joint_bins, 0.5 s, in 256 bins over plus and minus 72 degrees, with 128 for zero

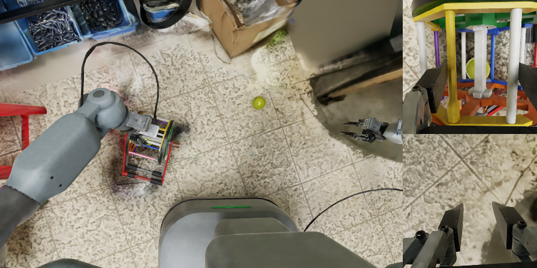R joints -48 7 -15 80 27 3 -56, 354 -470 233, 14 40 -91, 94 -34 0, 33. L joints -26 -19 91 -98 -15 3 61, 332 320 248, -17 -24 -96, -95 28 10, 68. Camera 293 200 1105, 5 -9 -100, -1 -100 9

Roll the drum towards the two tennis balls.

128 128 128 128 128 128 128 86 127 139 129 123 136 119 124 66
